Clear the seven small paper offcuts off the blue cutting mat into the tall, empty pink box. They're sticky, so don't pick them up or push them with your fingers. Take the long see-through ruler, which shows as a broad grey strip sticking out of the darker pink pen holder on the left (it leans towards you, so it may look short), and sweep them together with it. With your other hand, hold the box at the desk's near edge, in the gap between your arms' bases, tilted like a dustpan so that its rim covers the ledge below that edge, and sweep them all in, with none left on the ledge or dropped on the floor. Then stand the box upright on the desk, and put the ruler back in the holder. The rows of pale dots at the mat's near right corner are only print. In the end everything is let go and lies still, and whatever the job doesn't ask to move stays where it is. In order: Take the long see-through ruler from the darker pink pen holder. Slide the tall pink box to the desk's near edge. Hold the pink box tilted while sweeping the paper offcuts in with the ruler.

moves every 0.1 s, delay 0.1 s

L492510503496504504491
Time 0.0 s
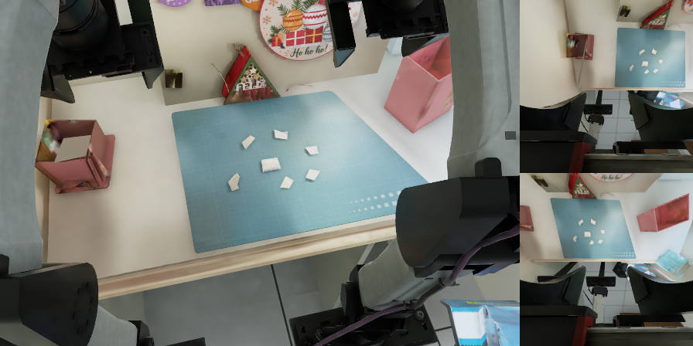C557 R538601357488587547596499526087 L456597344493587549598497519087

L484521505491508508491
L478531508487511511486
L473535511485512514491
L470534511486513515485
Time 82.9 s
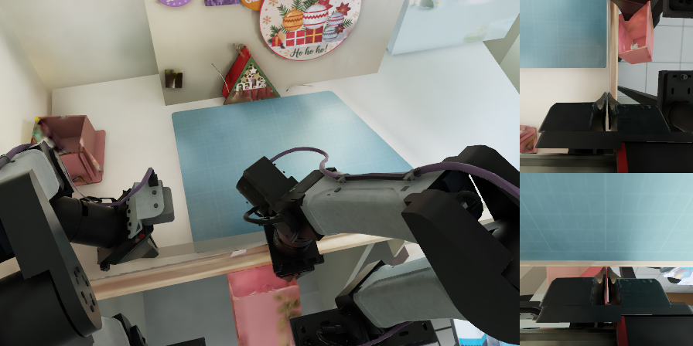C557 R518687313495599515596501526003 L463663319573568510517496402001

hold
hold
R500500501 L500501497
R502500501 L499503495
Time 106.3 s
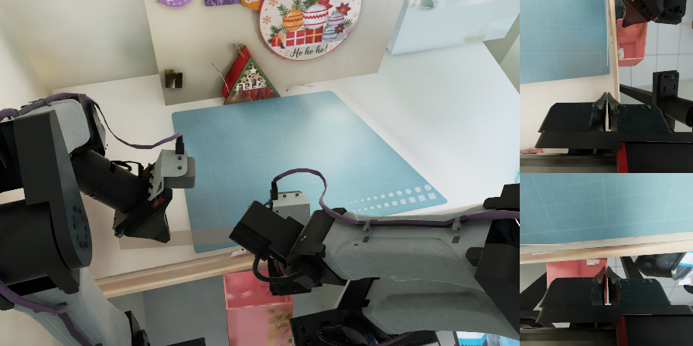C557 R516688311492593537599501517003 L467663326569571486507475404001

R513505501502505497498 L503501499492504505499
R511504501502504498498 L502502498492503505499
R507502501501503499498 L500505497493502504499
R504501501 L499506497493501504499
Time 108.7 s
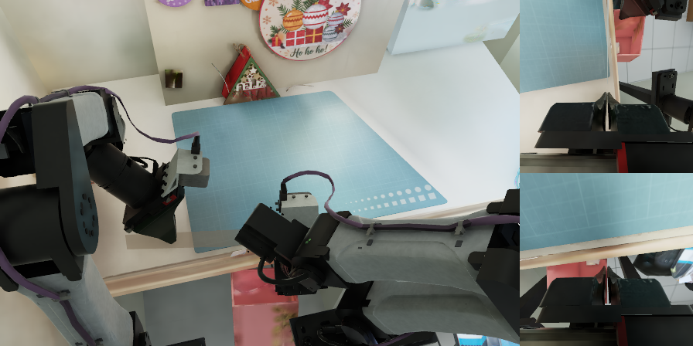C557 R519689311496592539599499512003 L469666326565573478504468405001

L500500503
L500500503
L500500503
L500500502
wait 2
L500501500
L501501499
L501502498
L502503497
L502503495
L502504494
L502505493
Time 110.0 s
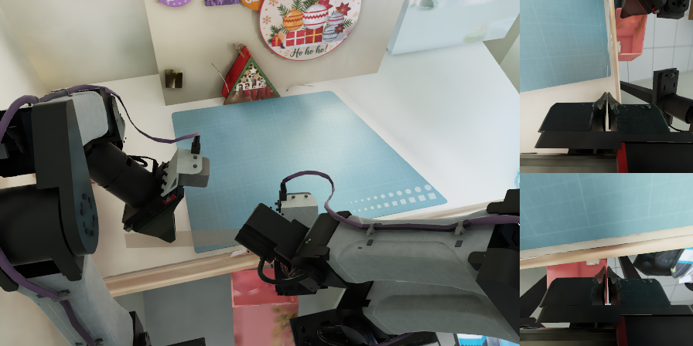C557 R519689311496592539599499512003 L469666327564574479504469405001

L502505492
L503505491
L503504490
L503503488
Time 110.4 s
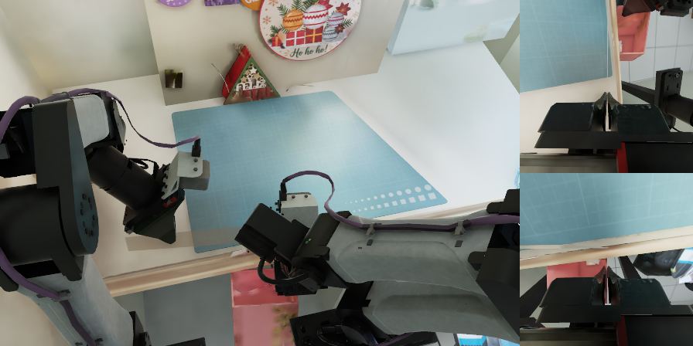C557 R519689311496592539599499512003 L469667327564574479504470405001

L504504487
L504504486
L504505485
L504505486
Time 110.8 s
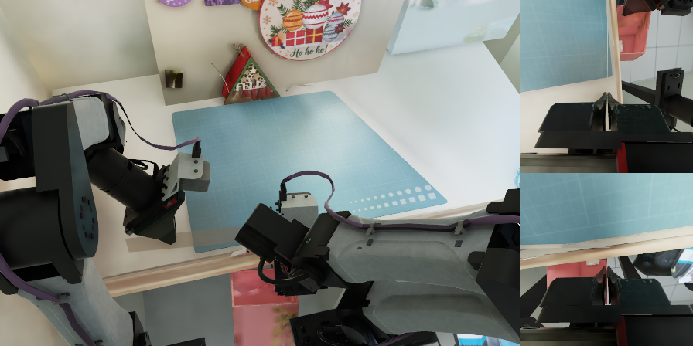C557 R519689311496592539599499512003 L469667326564574480504471404001

L504505486
L504505486497500499499
L504505486497500499499
L504505486497500499499
L504505486497500499499
L504505486497500499499
L504505486497501499499
L502500490498500499499
L501495493499500500499
L500494492500497500499
L498492490502495500499
L497493484503490499499
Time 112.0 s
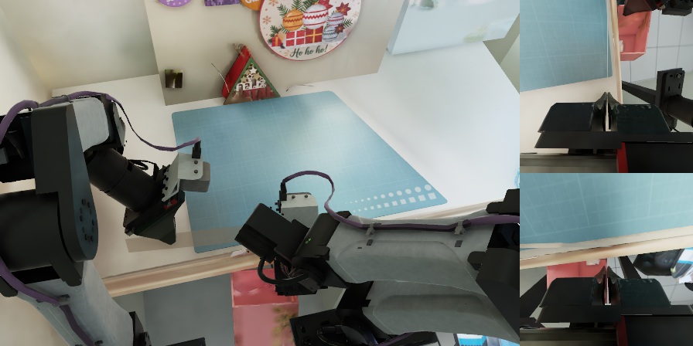C557 R519689311496592539599499512003 L469667327563575482505472404001

L498495477503487498499
L501495476501488496499
L505496478500489495499
L507497481500490494499
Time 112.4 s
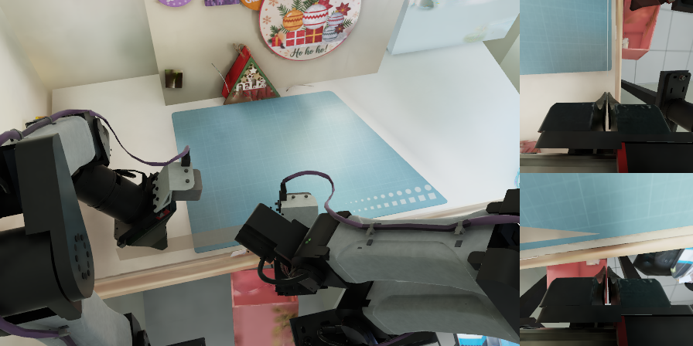C557 R519689311496592539599499512003 L465667324563578493515479403001

L508498481500491494499
L509500482499493494499
L510501483499494493499
L510503483499495493499
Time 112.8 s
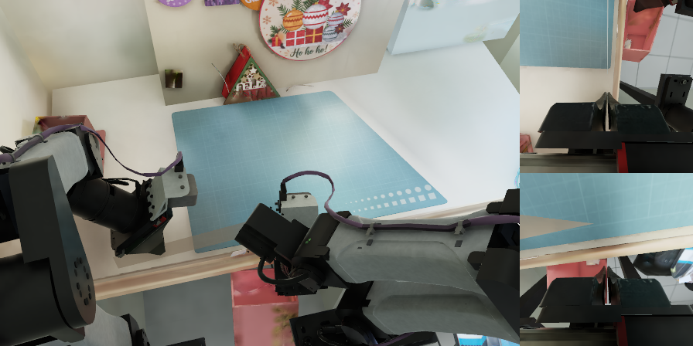C557 R519689311496592539599499512003 L465667322563577500521482404001

L510506482498495492499
L510505482497496493499
L510505483496498494499
L510505483496499495499
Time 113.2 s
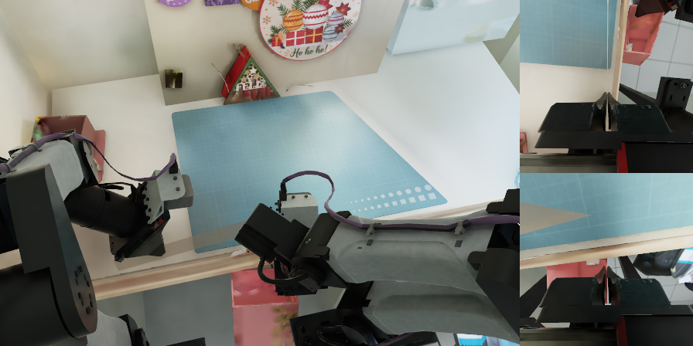C557 R519689311496592539599499512003 L465667321566575504525484405001

L510505483496499495499
L510505483496499495499
L510505483496499495499
L510505483496500496499
L510505483496500496499
L509500486496500496499
L508495488497500497499
L508492489497500497499
L507489489496500498499
L508490486496499496499
L509491484496498495499
L510494483496498494499
L511498483496499493499
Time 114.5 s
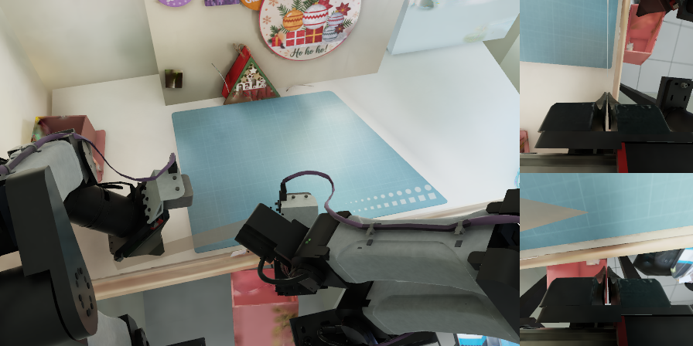C557 R519689311496592539599499512003 L464667322565576505525485404001

L511501482496499492499
L512504482496499491499
L512503484497500491499
L512502484496500492499
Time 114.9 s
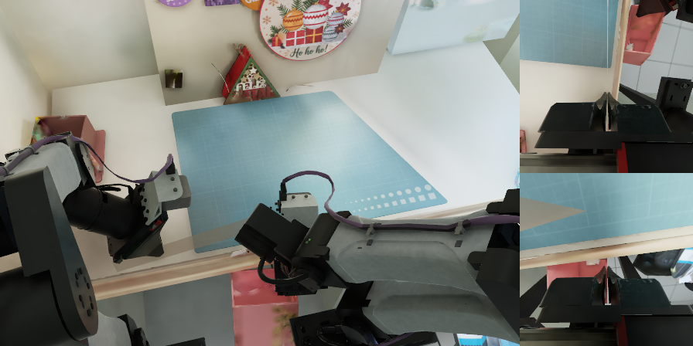C557 R519689311496592539599499512003 L464667321566575506526484405001

L512502484496500493499
L512502484496501493499
L512502484496500493499
L512502484496500493499
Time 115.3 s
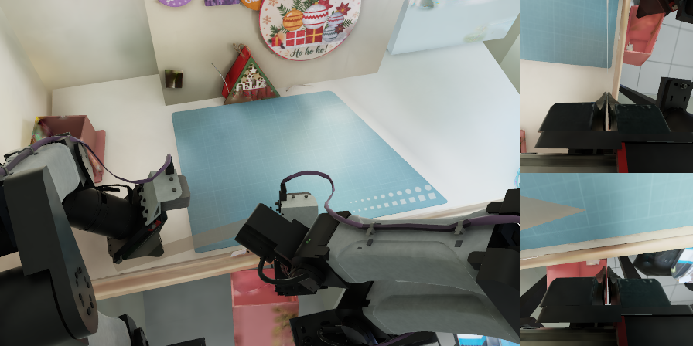C557 R519689311496592539599499512003 L464667321566574506526485405001

L512502484496501494499
L512502484495501494499
L511502484495501495499
L511502485495501495499
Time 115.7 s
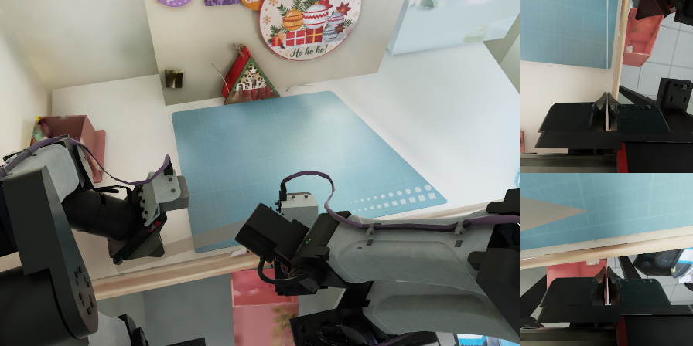C557 R519689311496592539599499512003 L464667321567574507526485405001

L511498485495501495499
L510493485495500495499
L510489485495500495499
L510485485495500495499
L510485485495501495499
L510485486496500495499
L509486489497500496499
L508486490498500496499
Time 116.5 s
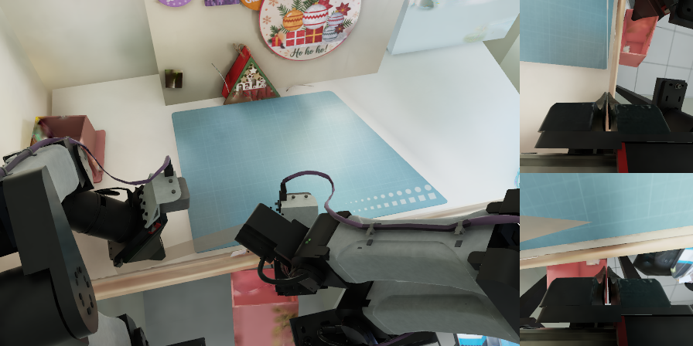C557 R519689311496592539599499512003 L465666319568573505526482405001

L508487491498500496499
L508487491498500496499
L508489492498500496499
L507491494498500496499
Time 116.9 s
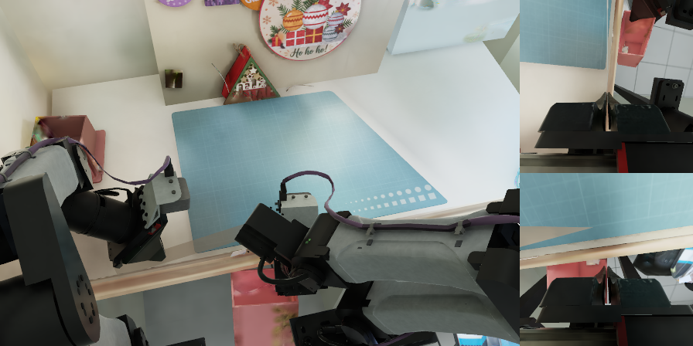C557 R519689311496592539599499512003 L465665318568573505526482405001

L506494496498500496499
L504496498
L503498500
hold
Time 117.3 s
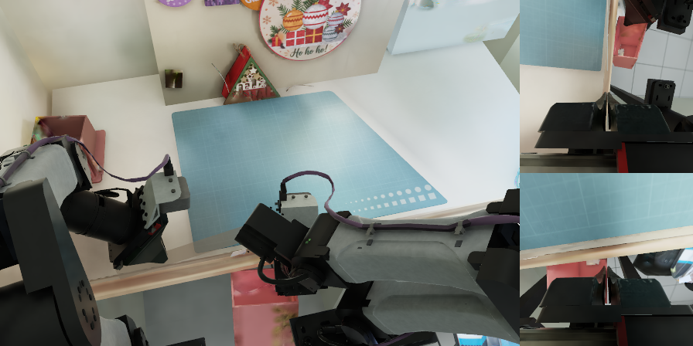C557 R519689311496592539599499512003 L466663317570571503525480405001

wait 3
L500505500
L500509499
L502511499
L503514499
L503514499
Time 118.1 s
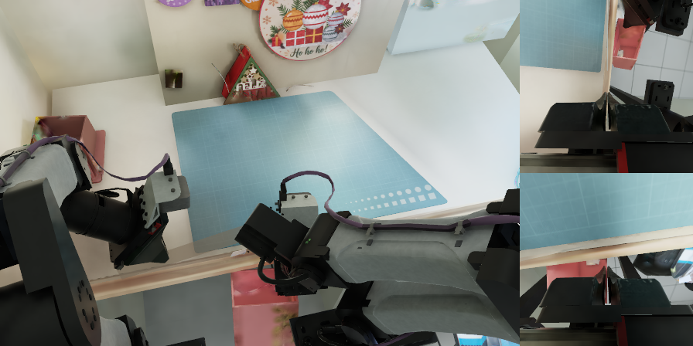C557 R519689311496592539599499512003 L467663317571570504525480405001

L504514500
L506514500
L507516500
L508516500
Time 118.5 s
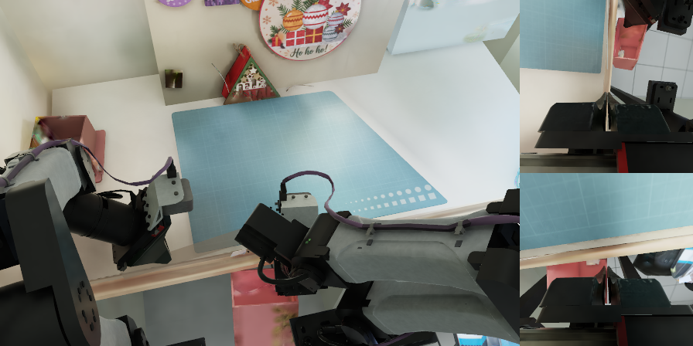C557 R519689311496592539599499512003 L468665317571570504524481405001

L505514501
L503512501
L501510500
L501510499
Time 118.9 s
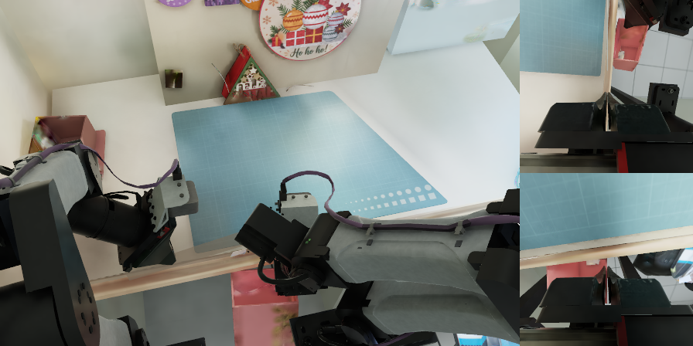C557 R519689311496592539599499512003 L469666317571571504524481405001

L502510498
L502510498
L501508499
L500505501
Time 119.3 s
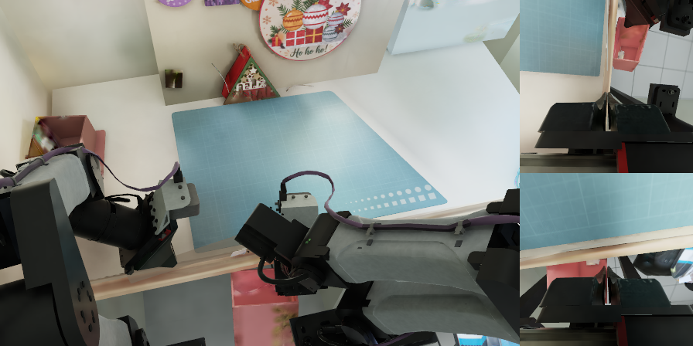C557 R519689311496592539599499512003 L470667317571570503525480405001

L499502502
hold
hold
hold
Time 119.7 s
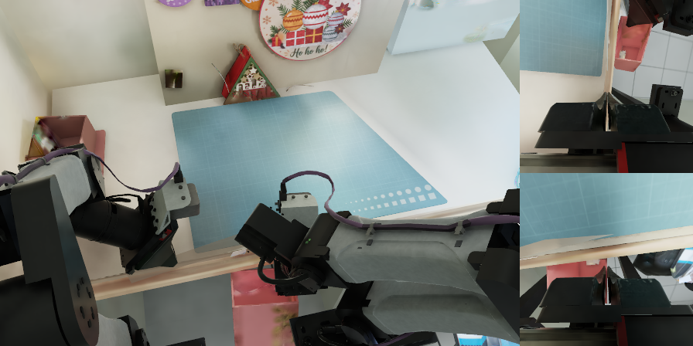C557 R519689311496592539599499512003 L469668317571571504526480405001

hold
L501501499
L501502499
L500503499
L500503500
L499503500
L499503500
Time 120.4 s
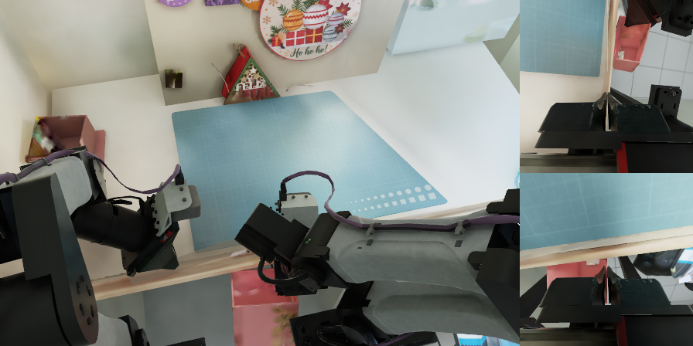C557 R519689311496592539599499512003 L470669317571570503525479406001

L499503500
L498503500
L498503500
L498502499
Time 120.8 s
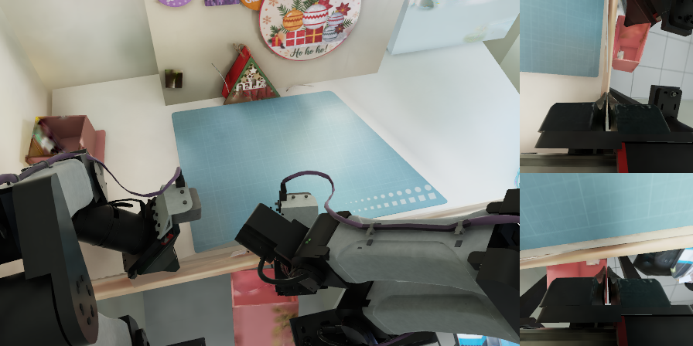C557 R519689311496592539599499512003 L470670316571570503525479406001

L498502499
L498502499
L498502500
L498502499
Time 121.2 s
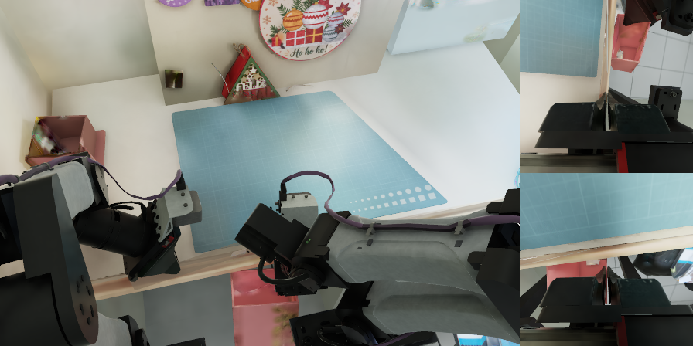C557 R519689311496592539599499512003 L470671315572570503525478406001

L498501500
L497500501
L497499502
L497499502
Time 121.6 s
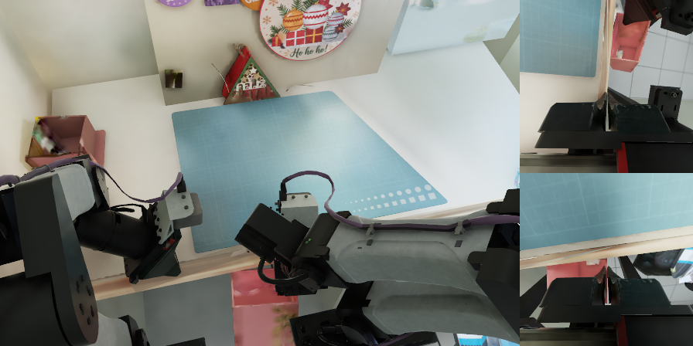C557 R519689311496592539599499512003 L471671315572570503525478406001

L497499502
L497499502
L498499502
L498499502
L498499502
L498499501
L498499501
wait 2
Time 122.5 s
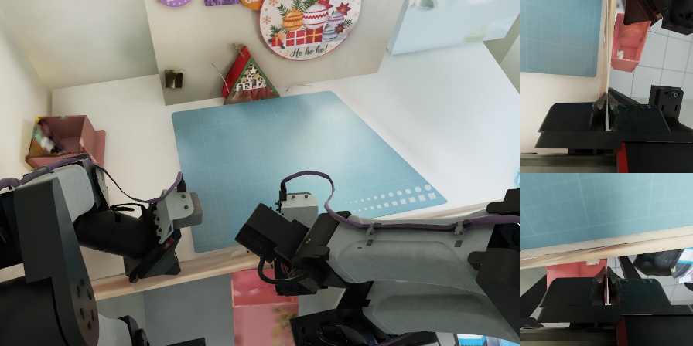C557 R519689311496592539599499512003 L471671315571570504525479406001

hold
L499495500
L500491500
L500487502502500501499
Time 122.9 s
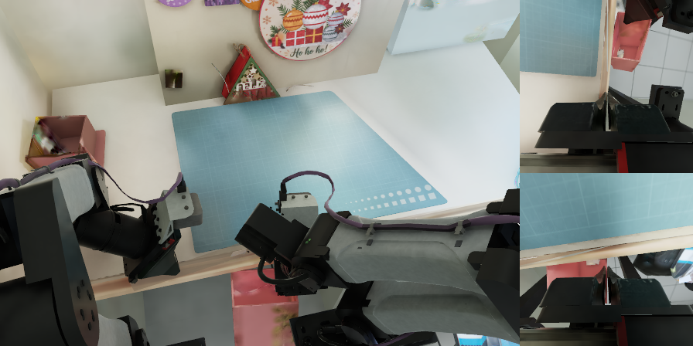C557 R519689311496592539599499512003 L470671315571571504525480405001

L500485502502499502499
L500486502504498503499
L500487504505497505499
L501491502503497504499
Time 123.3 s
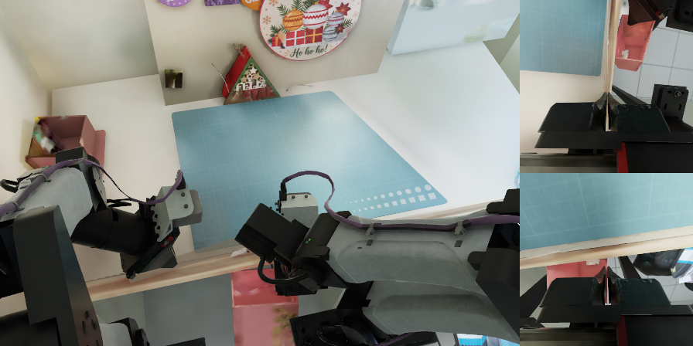C557 R519689311496592539599499512003 L469667317568573510526489404001

L502496500501497502499
L501502499498497501499
L501505498497498500499
L502507498
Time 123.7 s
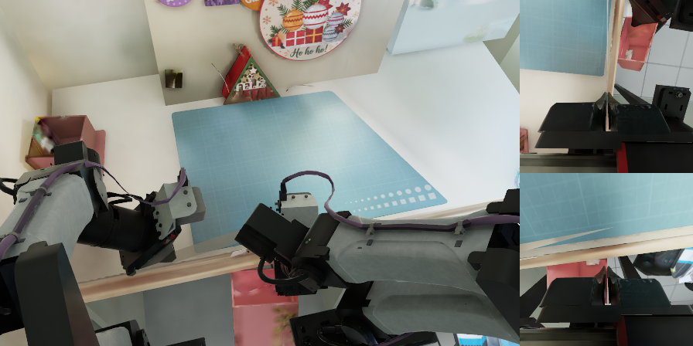C557 R519689311496592539599499512003 L469665318566574514528494404001

L502509498
L502511498
L502511498
L502509499
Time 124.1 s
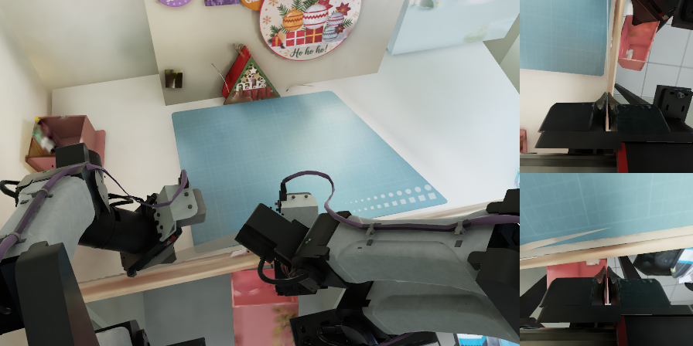C557 R519689311496592539599499512003 L469666318565574514528494404001

L502508498497498499499
L502507498497498499499
L502506498497499499499
L502506498497499499499
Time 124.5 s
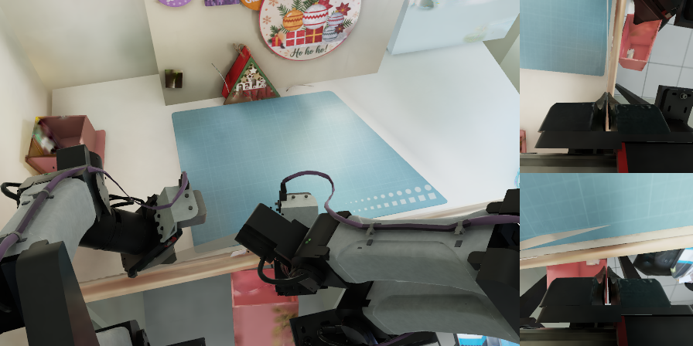C557 R519689311496592539599499512003 L469666318565575515528494404001

L502506498497499499499
L502505498497499499499
L501503498
L501502499
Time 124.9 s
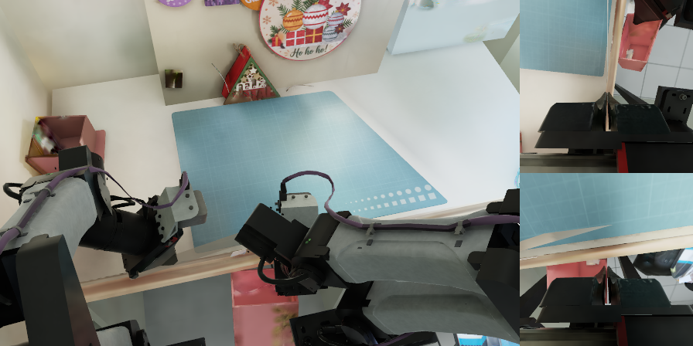C557 R519689311496592539599499512003 L470667318566574514529492404001

L500502499
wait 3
L500502498
L500502497
L500502497
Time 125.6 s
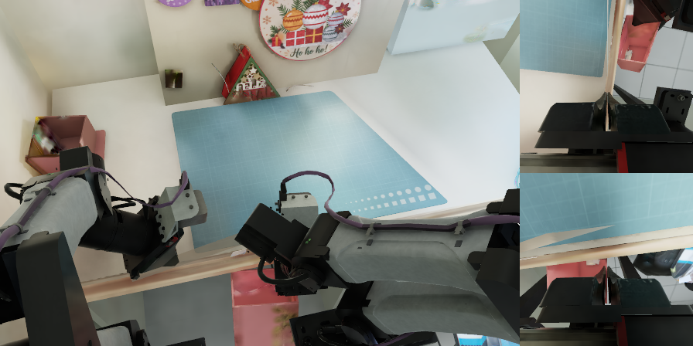C557 R519689311496592539599499512003 L470668317566574513529491405001

L499501498
hold
L498499500
L498498500
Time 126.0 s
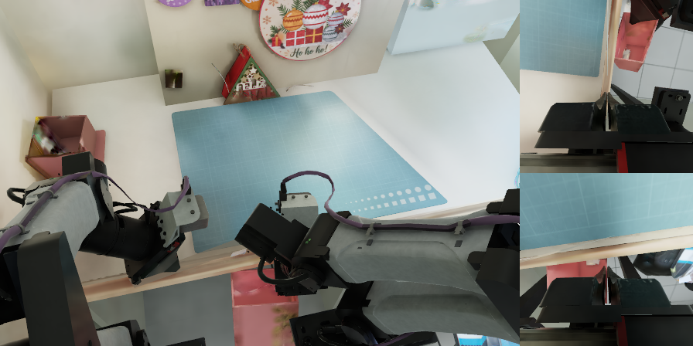C557 R519689311496592539599499512003 L471669315566574512529489405001

L499498500503500501499
L499497500503500501499
L499496501504500501499
L499494503504500501499
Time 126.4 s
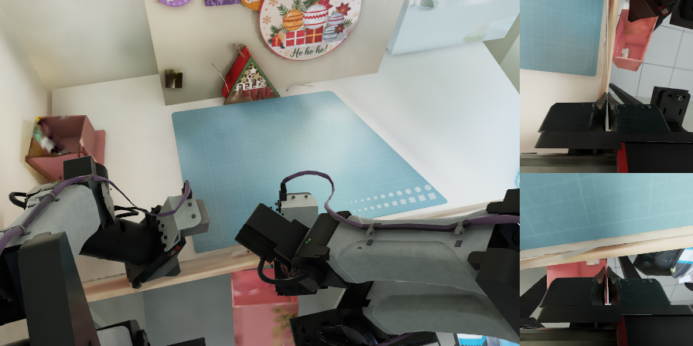C557 R519689311496592539599499512003 L471670314566574511529488405001

L499494503504500501499
L499494504503500500499
L499494503503500500499
L499494503503500500499
L499494503
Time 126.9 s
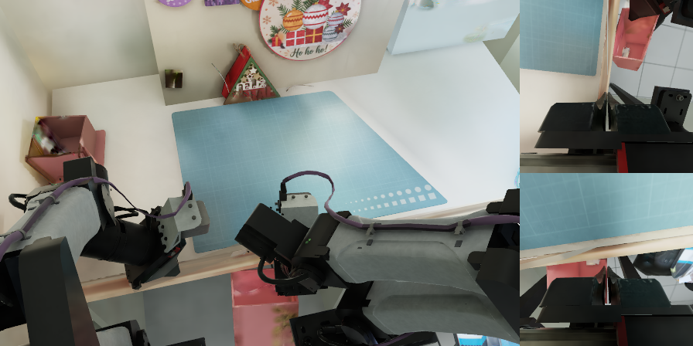C557 R519689311496592539599499512003 L470670314566575512529490405001

L500495502
L501496501
L501497501
L501497501
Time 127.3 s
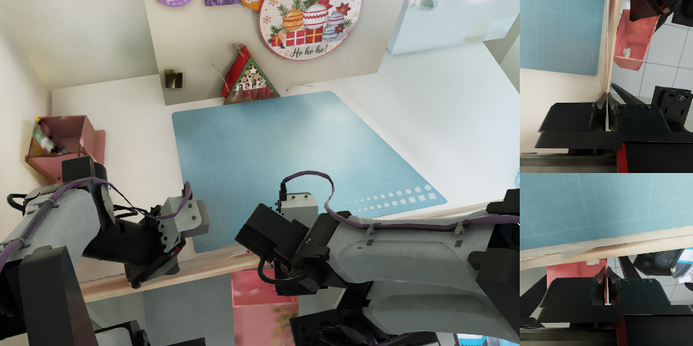C557 R519689311496592539599499512003 L470669314565575513529492405001

L500498501
L501498501
L501498501
L501498501
L500498501
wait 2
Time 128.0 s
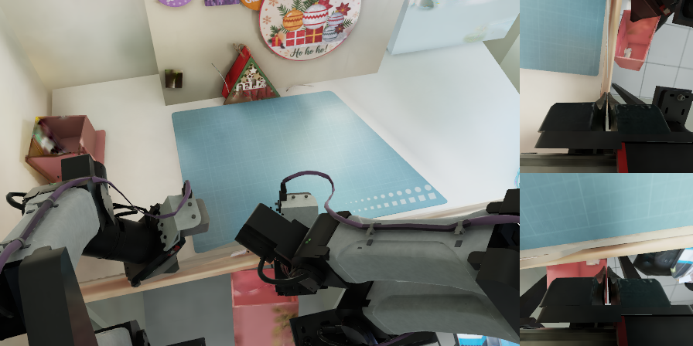C557 R519689311496592539599499512003 L470669315565575513529492405001

L501500499
hold
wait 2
L501496500
L501493500
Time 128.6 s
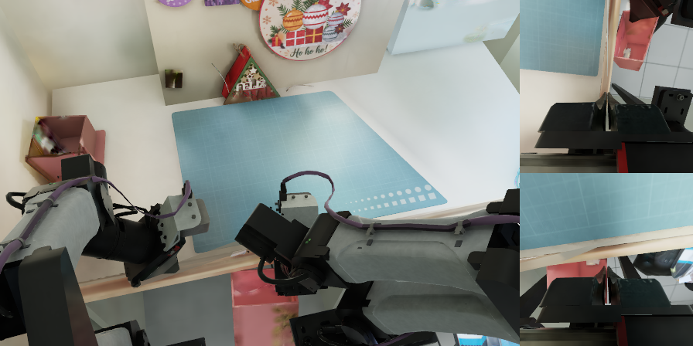C557 R519689311496592539599499512003 L470669315565575513528492404001

L500493503
L499495505
L499497506
L499499505
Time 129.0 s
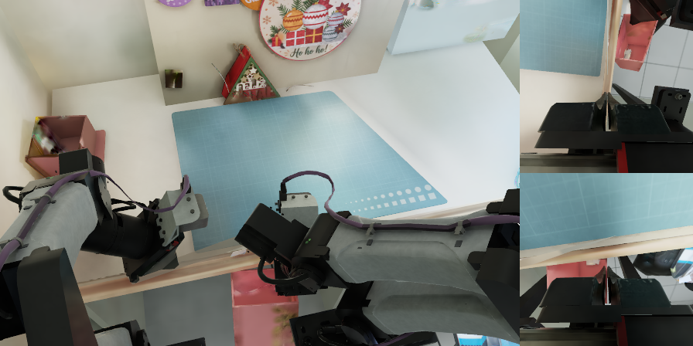C557 R519689311496592539599499512003 L470667316565574514528493404001

L500502502
L501504500
L501505500
L501507500
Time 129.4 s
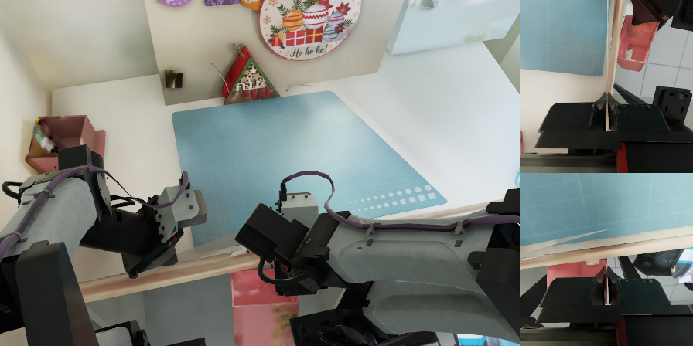C557 R519689311496592539599499512003 L470666317565574514528493404001

L500508500
L500510501
L500510500
L500510500
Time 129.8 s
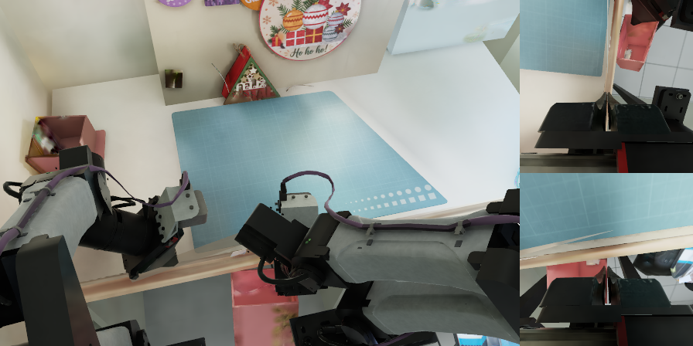C557 R519689311496592539599499512003 L470667317566574512528491405001

L501511499
L501511498
L501512497
L501511497
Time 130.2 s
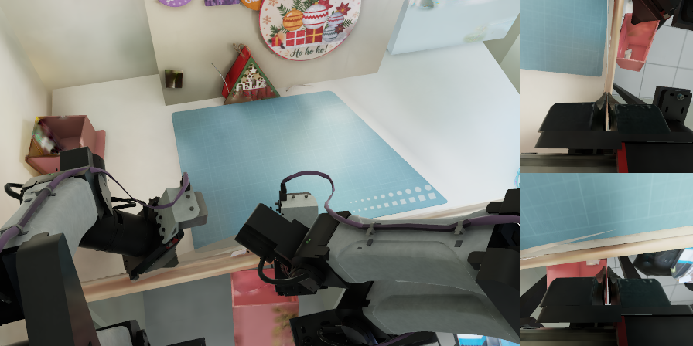C557 R519689311496592539599499512003 L470668317566574512528491404001

L501512497
L501511497
L501511497
L501511498
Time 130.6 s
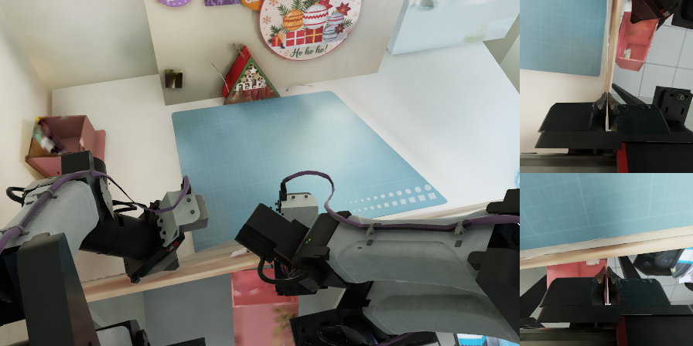C557 R519689311496592539599499512003 L470669316566574512528490405001

L501511498
L500511498
L500510499
L499510499
